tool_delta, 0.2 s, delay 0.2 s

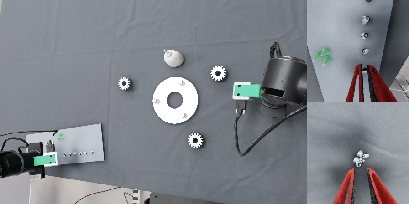R 57 672 65, -1 100 1, 11 -1 99, 18. L -620 665 -111, 0 100 0, 13 0 -99, 8. Camera 703, -36 93 9, 93 36 0

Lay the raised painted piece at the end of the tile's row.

R501499518500500500501 L500500517500500500492
